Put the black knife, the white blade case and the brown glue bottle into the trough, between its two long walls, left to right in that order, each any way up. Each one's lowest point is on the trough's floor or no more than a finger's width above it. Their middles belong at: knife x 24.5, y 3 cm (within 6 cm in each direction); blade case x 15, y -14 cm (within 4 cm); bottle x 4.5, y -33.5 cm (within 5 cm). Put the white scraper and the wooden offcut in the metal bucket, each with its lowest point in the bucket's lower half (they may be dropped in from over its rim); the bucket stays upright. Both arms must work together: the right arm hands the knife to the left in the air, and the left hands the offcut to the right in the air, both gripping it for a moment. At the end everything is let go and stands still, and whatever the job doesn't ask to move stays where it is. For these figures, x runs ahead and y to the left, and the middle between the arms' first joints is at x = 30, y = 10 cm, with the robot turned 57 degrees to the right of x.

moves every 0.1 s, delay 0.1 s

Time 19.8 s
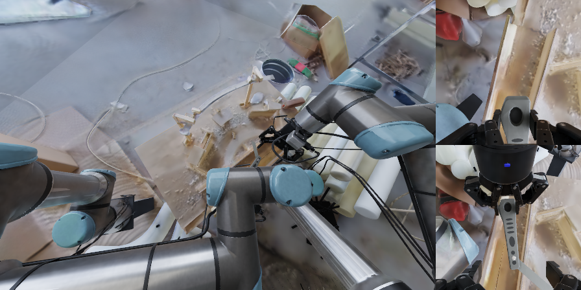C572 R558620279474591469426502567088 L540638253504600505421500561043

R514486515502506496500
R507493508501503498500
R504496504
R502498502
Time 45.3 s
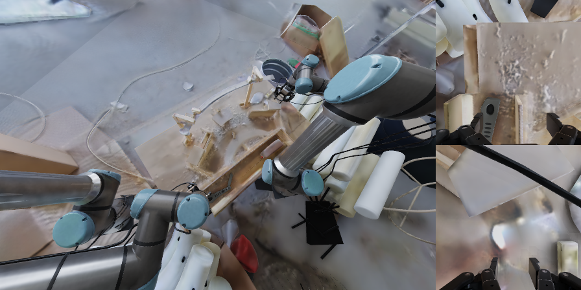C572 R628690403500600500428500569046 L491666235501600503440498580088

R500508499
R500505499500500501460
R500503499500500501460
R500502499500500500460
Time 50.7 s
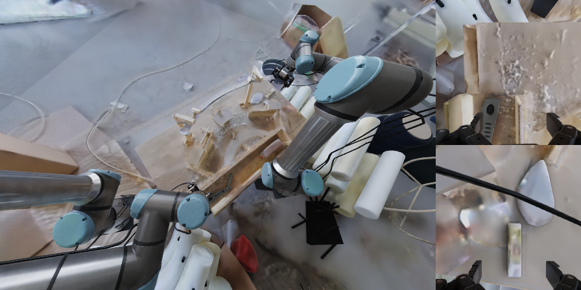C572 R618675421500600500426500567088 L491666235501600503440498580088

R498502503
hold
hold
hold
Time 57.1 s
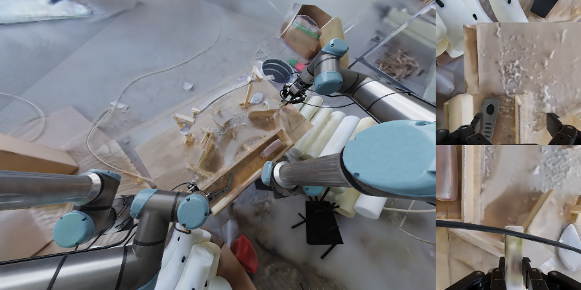C572 R608652367500600500439500579026 L491666235501600503440498580088

R416505432
R407509408
R405515384
R424513401
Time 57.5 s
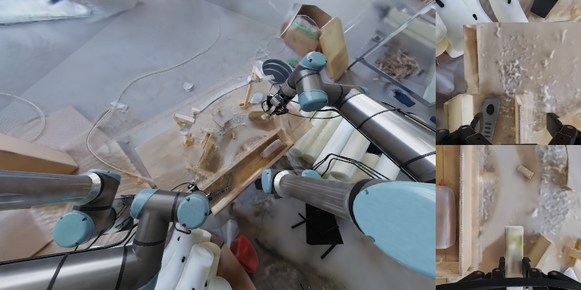C572 R584653347500600500439500579026 L491666235501600503440498580088

R427519382
R451515411
R454521394
R461527382
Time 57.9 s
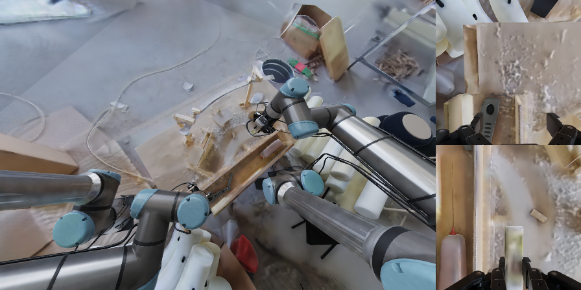C572 R566657322500600500439500579026 L491666235501600503440498580088

R471523403
R479527396
R488529399
R495530402
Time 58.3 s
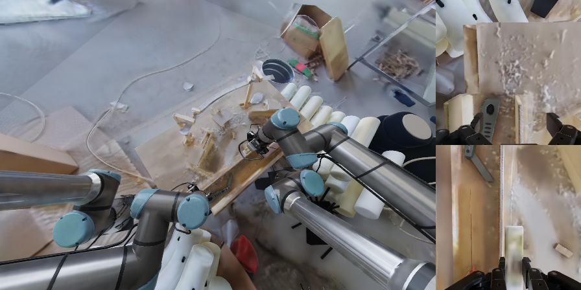C572 R558663296500600500439500579026 L491666235501600503440498580088

R500528413
R503523433
R503516456
R502509475
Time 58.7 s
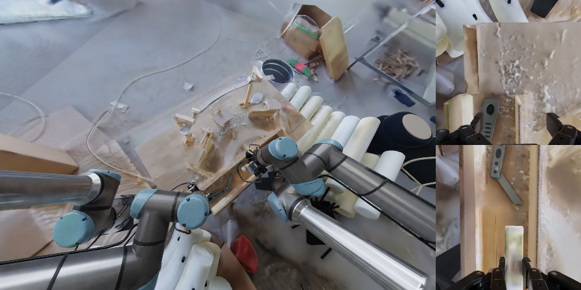C572 R557669275500600500439500579026 L491666235501600503440498580088

R501505487
R501502494
R500501497
hold
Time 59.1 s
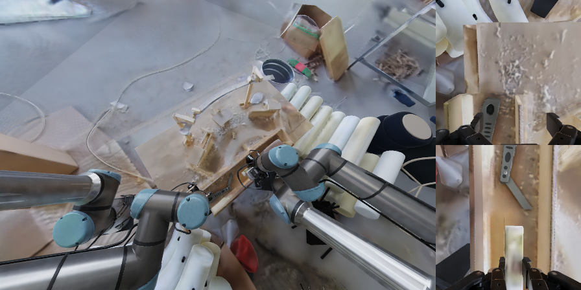C572 R558671271500600500439500579026 L491666235501600503440498580088

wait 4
R500506500
R501511500
R501516500
R501519500
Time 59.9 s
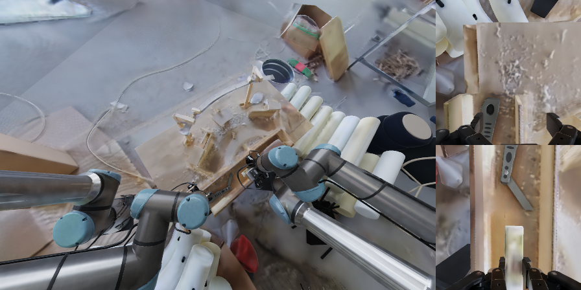C572 R558672270500600500439500579026 L491666235501600503440498580088

R501521500
R500522500
R500523500
R500523500
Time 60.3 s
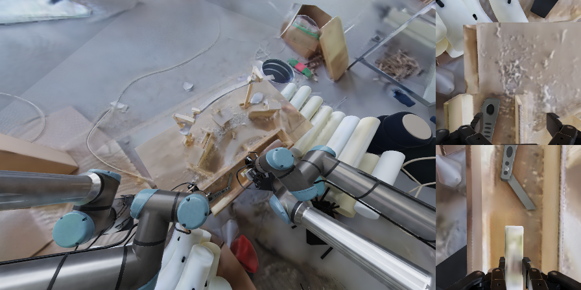C572 R558677270500600500439500579026 L491666235501600503440498580088

R500523500
R500523500
R500523500
R500523500
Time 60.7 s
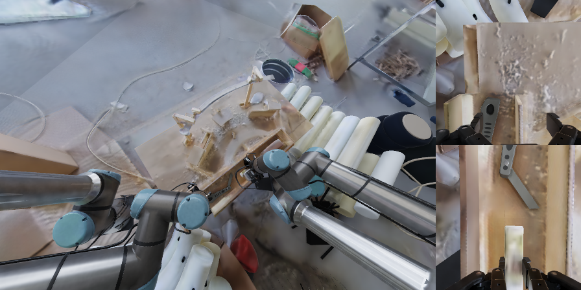C572 R558682270500600500439500579026 L491666235501600503440498580088

R500523500
R500523500
R500520500
R500516500
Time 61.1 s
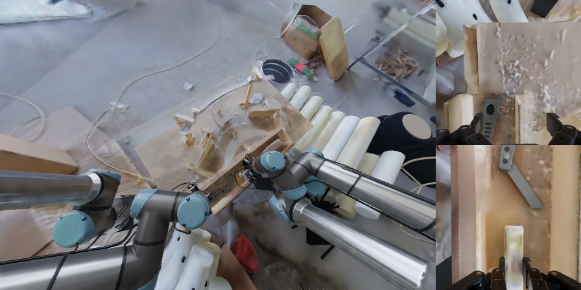C572 R558688270500600500439500579026 L491666235501600503440498580088

R500512500
R500508500
R500505500
R500503500
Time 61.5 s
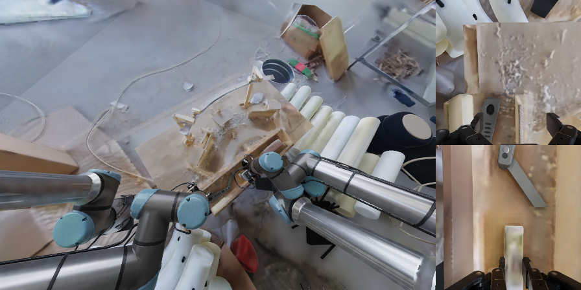C572 R558691270500600500439500579026 L491666235501600503440498580088

R500501501500500500514
R500500501500500500508
R500500501500500500508
R500499501500500500508
